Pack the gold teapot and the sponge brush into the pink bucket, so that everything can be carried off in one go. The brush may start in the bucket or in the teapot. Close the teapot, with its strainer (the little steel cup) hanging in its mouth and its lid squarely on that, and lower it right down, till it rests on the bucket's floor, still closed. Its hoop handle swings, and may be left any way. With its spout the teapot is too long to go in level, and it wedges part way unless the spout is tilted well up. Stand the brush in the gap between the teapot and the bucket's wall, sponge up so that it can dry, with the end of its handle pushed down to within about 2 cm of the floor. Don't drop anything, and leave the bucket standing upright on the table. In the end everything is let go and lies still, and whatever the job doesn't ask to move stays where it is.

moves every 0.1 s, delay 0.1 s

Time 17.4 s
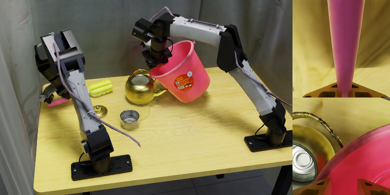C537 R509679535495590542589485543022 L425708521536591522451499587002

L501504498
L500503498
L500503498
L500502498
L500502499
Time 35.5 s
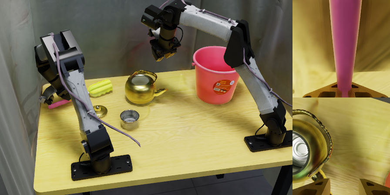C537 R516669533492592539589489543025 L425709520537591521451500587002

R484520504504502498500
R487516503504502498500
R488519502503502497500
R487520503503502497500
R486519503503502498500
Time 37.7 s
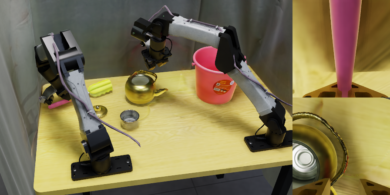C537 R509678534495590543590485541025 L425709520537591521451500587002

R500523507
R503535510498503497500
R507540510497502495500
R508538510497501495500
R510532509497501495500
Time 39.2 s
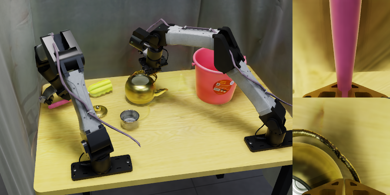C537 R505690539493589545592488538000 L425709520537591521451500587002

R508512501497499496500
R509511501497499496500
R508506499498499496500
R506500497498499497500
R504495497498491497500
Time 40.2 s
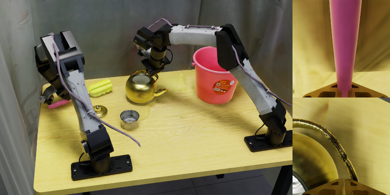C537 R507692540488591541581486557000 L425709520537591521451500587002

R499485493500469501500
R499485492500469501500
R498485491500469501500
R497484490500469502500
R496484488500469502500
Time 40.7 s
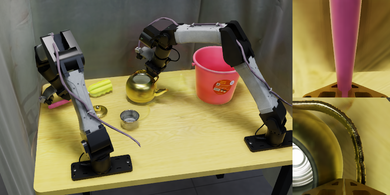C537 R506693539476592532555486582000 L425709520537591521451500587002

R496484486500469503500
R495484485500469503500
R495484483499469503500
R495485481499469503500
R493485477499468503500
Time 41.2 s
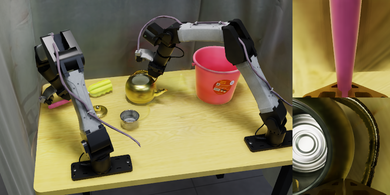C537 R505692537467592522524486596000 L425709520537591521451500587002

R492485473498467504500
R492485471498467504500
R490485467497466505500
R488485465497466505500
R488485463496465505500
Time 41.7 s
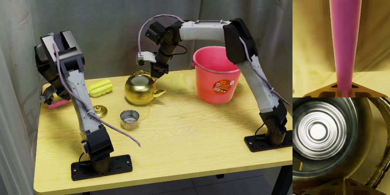C537 R506692534463592510490486599000 L425709520537591521451500587002

R488486462496466505500
R487488463497466506500
R487489466498467506500
R489493466498467506500
R490496468499469506500
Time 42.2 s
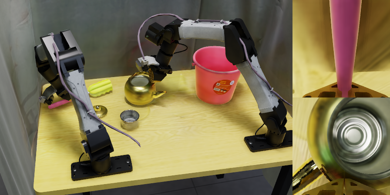C537 R506690523464593491454491588000 L425709520537591521451500587002

R490496474499476505500
R491497477499479505500
R493498479498482504500
R494499479498484503500
R494500480498486503500
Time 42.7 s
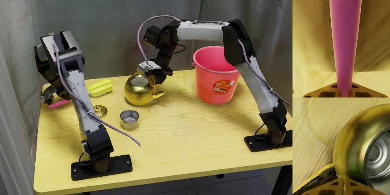C537 R506691516466592481433490573000 L425709520537591521451500587002

R493497481498487504500
R494498482497488504500
R496500482497488503500
R497500484497490502500
R497499486497493502500
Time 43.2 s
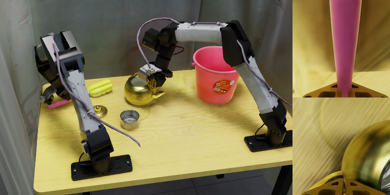C537 R506693513468592477424489564000 L425709520537591521451500587002

R496498488497495502500
R496497488497497502500
R496497488496497502500
R496497488496498502500
R496497490497498502500
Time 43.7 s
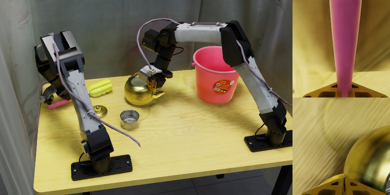C537 R506693512468591475422489561000 L425709520537591521451500587002

R498498494
R500499497
hold
hold
R500498501
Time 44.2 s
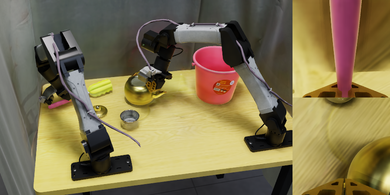C537 R505693510467590472421490561000 L425709520537591521451500587002

R500498501
R500498501
R500498501
R500498501
R500497501
R500498501
R501493503500504500500
R503488504500508500500
R506479508501516500500
R509470511501522501500
R508465513502527501500
R507468514502529501500
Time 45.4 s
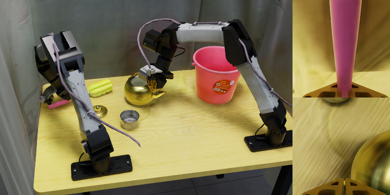C537 R506690510465591475428491569000 L425709520537591521451500587002

R506477515501531500500
R507485514500532499500
R506488514500532498514
R506487513500532499507
R505486514501532500505
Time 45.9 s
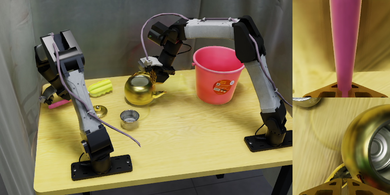C537 R507685513459591489455490589006 L425709520537591521451500587002

R505485513501532500500
R504485512502532500506
R503486511502532500500
R504487512502532500506
R504486513502532500505
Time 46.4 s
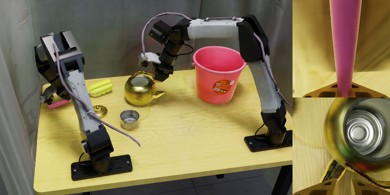C537 R508683517460591504489490599012 L425709520537591521451500587002

R504486514502532501507
R503485514503532502505
R502484515503533502505
R501483516504533502500
R500482518504533503500
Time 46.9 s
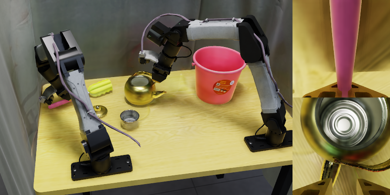C537 R509683519466593517523491597022 L425709520537591521451500587002

R499483519505532503500
R499488519504532502500
R499493519504532501500
R498498519503533500500
R499500518503533500500
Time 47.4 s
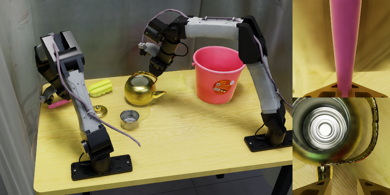C537 R510679523474592530555489583022 L425709520537591521451500587002

R497499518504533501500
R498497517505532501500
R497498518505530502500
R497499518505528502500
R498500517505525502500
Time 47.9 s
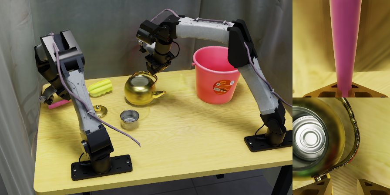C537 R510680527488592536579487560022 L425709520537591521451500587002

R498502516505524501500
R498503515505524501500
R497503514505520501500
R497502511506514501500
R497499509506509501500
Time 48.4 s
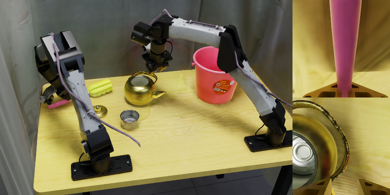C537 R510681530497592538591487539022 L425709520537591521451500587002

R498498507505505500500
R499498507505504500500
R499500507504503499500
R499501506503503499500
R499501504
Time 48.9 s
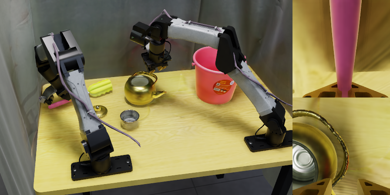C537 R509681531498591541593486533022 L425709520537591521451500587002

hold
hold
hold
hold
hold
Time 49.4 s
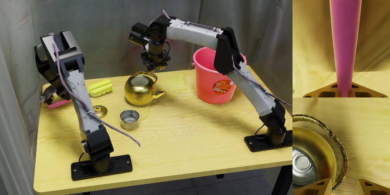C537 R509681532500590543594485532022 L425709520537591521451500587002

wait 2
R501504501
R501508502
R502516505
R505521507
R507514505
R506510505
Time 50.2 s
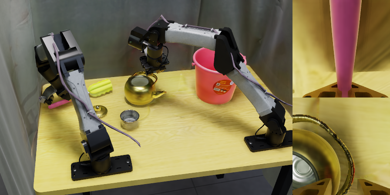C537 R508686533499590543594486532022 L425709520537591521451500587002

R506509508
R506508508
R507508508
R507507507
R506508506
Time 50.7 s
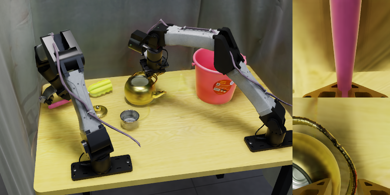C537 R508689534499590543594486532022 L425709520537591521451500587002

R507509506
R506511506
R507511504
R507512502498499498500
R507511500497498498500
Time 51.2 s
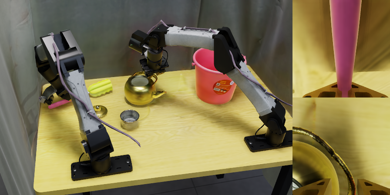C537 R508690537498589545594486531022 L425709520537591521451500587002

R506511498497498498500
R506511497496498498500
R506510497496498498500
R506511496496498498500
R506511496496498498500
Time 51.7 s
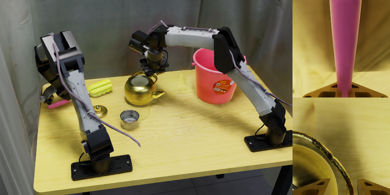C537 R508691537498589546594486531022 L425709520537591521451500587002

R505510496496498498500
R503509496496498498500
R502508496496498499500
R502508496496499499500
R502508495496499499500
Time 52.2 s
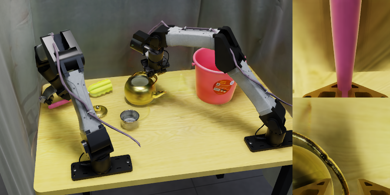C537 R509691538499589546594485531022 L425709520537591521451500587002

R501507495497499499500
R501507495497499499500
R501507496497499499500
R501506497
R501506497
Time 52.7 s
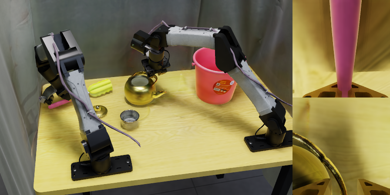C537 R509691538499589545594486531022 L425709520537591521451500587002

R501506497
R501506497
R501505497
R501505497
R501505497
R501505497
R500505497
R500505497
R500505497
R500505497498499499494
R500505497498499499494
R500504498
R500503499
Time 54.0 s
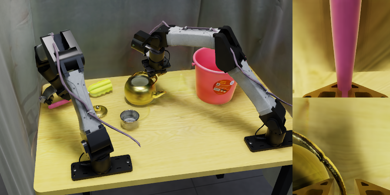C537 R510692538499590544594486531017 L425709520537591521451500587002

R500503499
R500503499
R499503499500500499495
R499504500500500500495
R499504501501500500495
R501505502
R501505502
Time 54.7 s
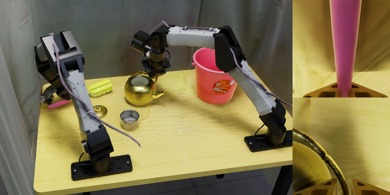C537 R509692537498591542594487532010 L425709520537591521451500587002

R501506503
R502506503
R502506503
R502506503
R502506503
R502506503
R502506503501501498490
R502506503501501498490
R500505504501502500493
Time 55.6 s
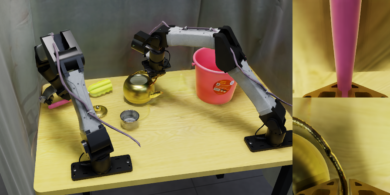C537 R510693537498591542593486534007 L425709520537591521451500587002

R501504503501502499494
R501504503501502499494
R501504503
R501504503
R501504503
R501504503
R501504503
R501504503
R501504503
R501504503
R501504503
R501504503
R501504503
R501504503
R501504503
R501501502
R500497501
R501493502501495500494
R501489504502489500494
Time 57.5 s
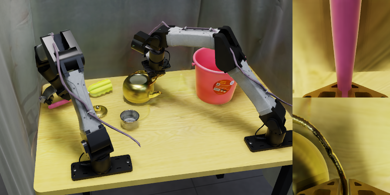C537 R509693537498591542593486534006 L425709520537591521451500587002

R502487505501482500494
R502484504500476500494
R503484504500473500494
R503484503500472499494
R503483502500471499494
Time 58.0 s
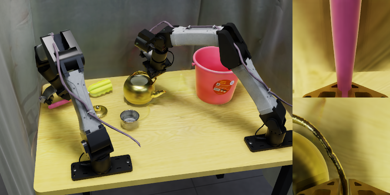C537 R508693538488590541583487554006 L425709520537591521451500587002

R503483501500470499494
R503483500500469499494
R502484498501469499494
R501483496501469499494
R500483494501469499494
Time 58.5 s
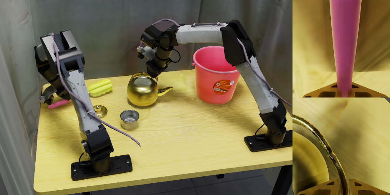C537 R507693540475591534560487579006 L425709520537591521451500587002

R499483493501469500494
R498483491501468500494
R497483488501468501494
R495483487501468502494
R494483485500468502494
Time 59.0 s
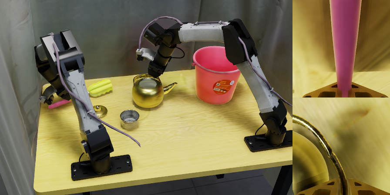C537 R506693539466591523530487595006 L425709520537591521451500587002

R494483484500469502494
R492482483500469502494
R490482485501469503494
R488482485501469505494
R488482484501469505494
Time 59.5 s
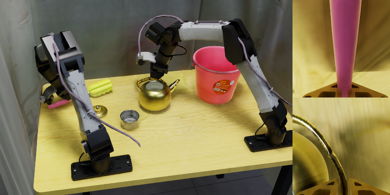C537 R505693534463592508494489599006 L425709520537591521451500587002

R489482482501469505494
R489482481501470505494
R489481479501470505494
R489481478501470506494
R489481476501469506494
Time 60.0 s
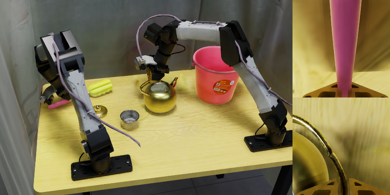C537 R504693529463592492460492591006 L425709520537591521451500587002

R489481473501469506494
R489482472501469506494
R489483472501469507494
R491485472501470507494
R492487473501473507494
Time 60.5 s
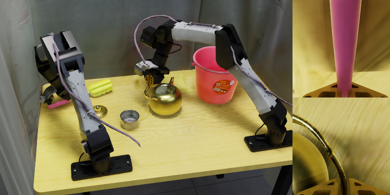C537 R504694520468592477430494572006 L425709520537591521451500587002

R493489477501478506494
R494490479501481505494
R495491481500484504494
R495493481499486504494
R496494482499487503494
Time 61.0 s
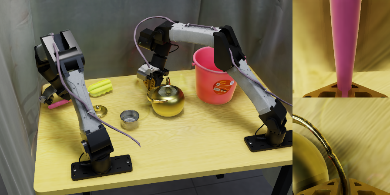C537 R504693514472591471415490553006 L425709520537591521451500587002

R496495482499489503494
R496498483499491502494
R497501485498493501494
R497501485498494501494
R497501485498495500494
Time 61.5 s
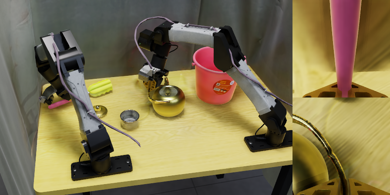C537 R504693513472591469412488545006 L425709520537591521451500587002

R498501485498496499494
R498501486498496499494
R498501486498497500494
R497501486498497500494
R498501486498497499494
R498501486498497499494
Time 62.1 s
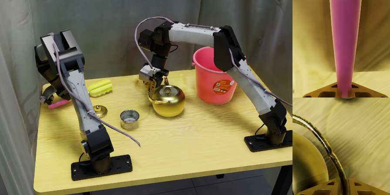C537 R504693513472591469411488544006 L425709520537591521451500587002

R498501486498497499494
R498501486498497499494
R498501486498497499494
R498501486498497499494
R498501486498497499494
R499500493499498499494 L500500500500500500540
R500500500500500500494 L500500500500500500540
L500500500500500500524
hold
R499500499500500500514
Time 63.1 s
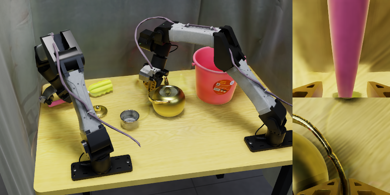C537 R504693513472591469411488544006 L425709520537591521451500587041

R499500499500500500505
R498498500500500500505 L499493499
R498496501 L498485499
R498494502500500500505 L499474498500502502500
R497492503 L499464499502505505500
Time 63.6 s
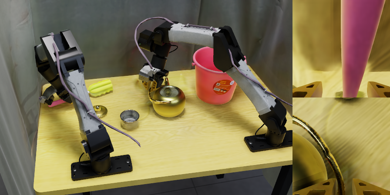C537 R503693513472591468411488544014 L425708519538590519451503587042

R499490504 L509465494503509509500
R500488504 L520470489503512512500
R500486505 L530478484501514512500
R500482507503500503500 L537488478498514511505
R500477508504500505500 L536493476497513510505
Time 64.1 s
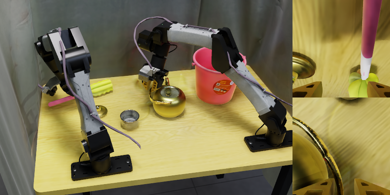C537 R504693512474591466411491544017 L433697515532593516460498592043

R501473509504500506500 L535494475498512510500
R501474508504500505500 L522495483499508508500
R504466511504504505500 L523495483499507507514
R507457514505508505500 L527496480498507508514
R509450516506511506500 L535495476498509508506
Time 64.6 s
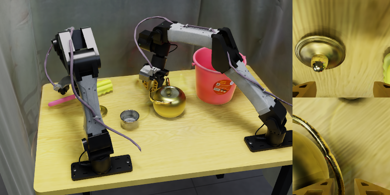C537 R505693513475590466411492544017 L446695508526596510474497596056

R507450514506510506500 L523494484499505507500
R511443513507513506500 L522495483499504507513
R514438513507516506500 L526497480498505508513
R518435513507519505500 L534496476498507508507
R513441512508516506500 L522496483499504507500
